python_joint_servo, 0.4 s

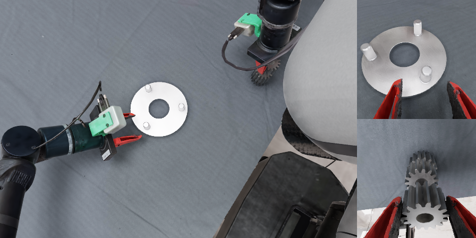R joints 17 129 -30 -14 -90 111, 188 -208 92, -20 5 -98, -20 -98 -1, 42. L joints -15 154 -105 -39 67 97, 374 70 45, -50 -68 -55, -80 59 0, 44. Camera 200 150 708, 14 -22 -96, -84 -54 0
right.servo_j([0.305, 2.254, -0.530, -0.239, -1.569, 1.941])
right.gripper.move(0.042)
left.servo_j([-0.257, 2.684, -1.833, -0.686, 1.167, 1.691])
left.gripper.move(0.044)

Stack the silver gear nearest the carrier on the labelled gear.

right.servo_j([0.246, 2.266, -0.551, -0.311, -1.578, 1.920])
right.gripper.move(0.000)
left.servo_j([-0.224, 2.700, -1.821, -0.663, 1.136, 1.687])
